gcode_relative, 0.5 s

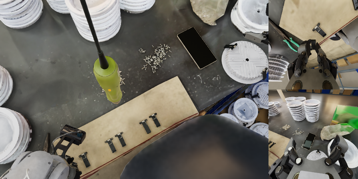R 354 -454 239, 90 36 -23, 37 -93 1, 121. L 249 226 54, 0 0 -100, -75 -66 0, 13. Camera 193 31 791, 25 -14 -96, -48 -88 0

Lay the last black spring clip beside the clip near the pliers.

T2 G91 G1 X0.5 Y-0.3 Z0.3 A0.2 B-0.2 C-59.2 S0.0
